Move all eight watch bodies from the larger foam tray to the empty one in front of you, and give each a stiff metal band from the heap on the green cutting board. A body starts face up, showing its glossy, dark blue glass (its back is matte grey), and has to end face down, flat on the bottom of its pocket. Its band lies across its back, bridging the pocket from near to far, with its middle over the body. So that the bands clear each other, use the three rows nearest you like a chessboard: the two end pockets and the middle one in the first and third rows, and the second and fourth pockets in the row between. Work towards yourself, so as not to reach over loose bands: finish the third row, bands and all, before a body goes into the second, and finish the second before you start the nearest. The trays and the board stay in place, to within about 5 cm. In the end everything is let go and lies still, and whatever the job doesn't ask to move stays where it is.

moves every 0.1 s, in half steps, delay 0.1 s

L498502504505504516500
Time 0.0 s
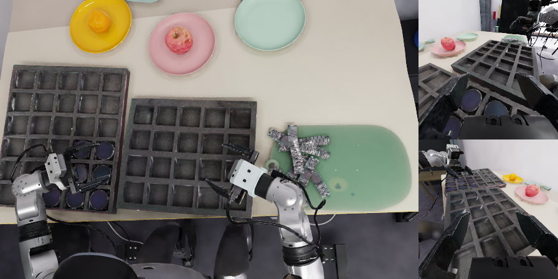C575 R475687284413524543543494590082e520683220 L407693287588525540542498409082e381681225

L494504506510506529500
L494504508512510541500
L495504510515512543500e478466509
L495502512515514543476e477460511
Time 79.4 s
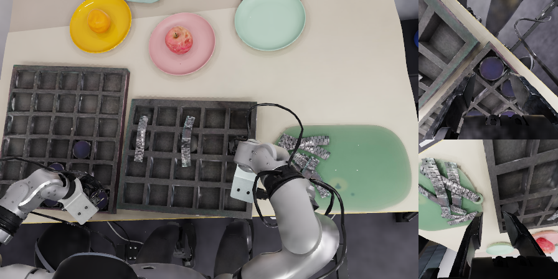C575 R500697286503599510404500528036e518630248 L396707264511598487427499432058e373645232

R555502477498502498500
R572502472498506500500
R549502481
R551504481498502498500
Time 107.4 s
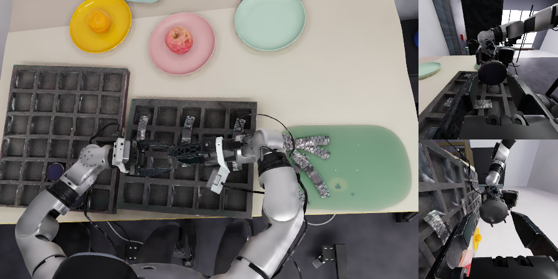C575 R452682286401502489497400502064e509662259 L452682286600502500500498400047e385668248

R498500500500502504472
R500498500500502504472
R500498500500500502483
R500500498500500502490
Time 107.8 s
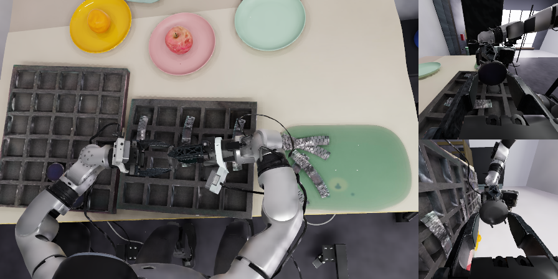C575 R451682286401501489498400502047e508662259 L452682286600502500500498400047e385668248

R502500500500500502490
R500500500500500502490
L500500502500500500514
L500500502500500500511
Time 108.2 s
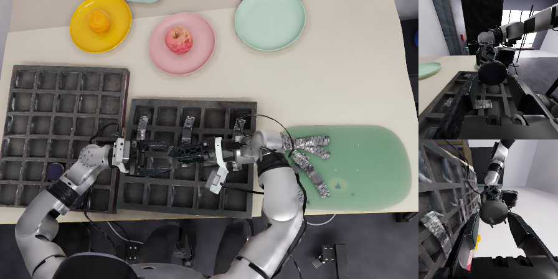C575 R451682286401501489499400502047e508662259 L452682286600502500500498400050e385668248

L500500502500500500508
hold
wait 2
R508500500505500490490 L486502499498500506500
R516502499511502481490 L470502500495500512500
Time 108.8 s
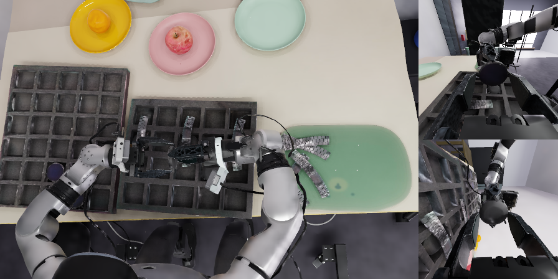C575 R452682286401502490497400501047e509662258 L452682286600502500500498400057e384667248

R512502499518502473490 L460504498488500527500
R502498500522500471490 L460506496482500535500
R492500500524498469490 L452512495478498539500
R488498501524498469490 L443520491476496541500
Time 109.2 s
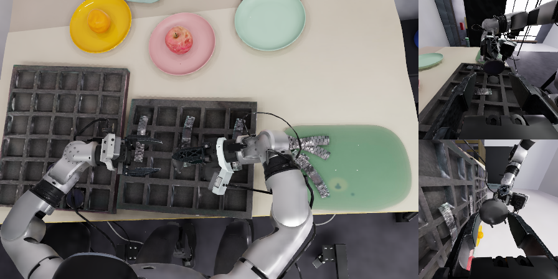C575 R454684285403522490478403491047e513658257 L444682286598520500502492400057e380660246

R484502501524498467490 L429520492476494541500
R484504501522498467490 L421522491478494541500
R488504501515498479490 L446518493484496527500
R488504503513498479490 L442520493486496527500
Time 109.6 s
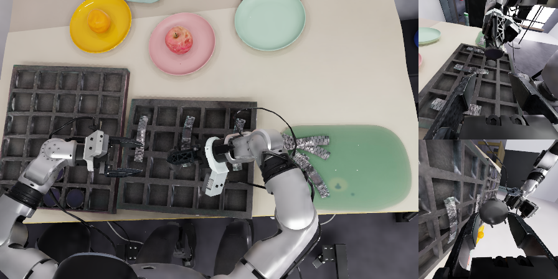C575 R451685285409541492461410478047e514654257 L432684285591541500508482402057e377653243

R486506503515498475490 L432520496486494531500
R486502501515498479490 L432518498488492529500
R484506499513498479490 L428522496488490529500
R484508501515498477490 L422522496488490531500
